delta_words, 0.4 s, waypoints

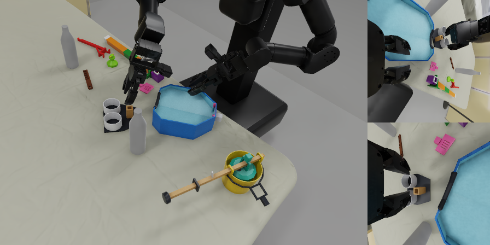R -147 779 857, -34 94 -7, 23 1 -97, 58. L 130 773 957, -70 71 9, 13 0 99, 36. Camera 865, 9 72 69, 99 -13 0

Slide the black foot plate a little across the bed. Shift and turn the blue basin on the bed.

R right 28 down 13 near 26 tipaway 0 close 1 L left 18 down 16 away 4 tipaway 0 close 1
